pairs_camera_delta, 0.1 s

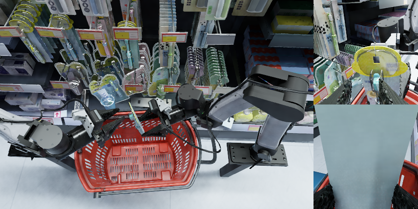R -46 76 738, -93 37 3, -30 -80 53, 57. L -113 32 639, 82 -48 32, 57 75 -33, 31. Camera 1222, 2 -44 -90

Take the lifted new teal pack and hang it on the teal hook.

R: position x=+13 y=-16 z=-42 rotation rx=+1.5 ry=-9.5 rz=+2.1 grip=-6 | L: position x=+4 y=+14 z=-15 rotation rx=+0.3 ry=+4.0 rz=+1.4 grip=+1
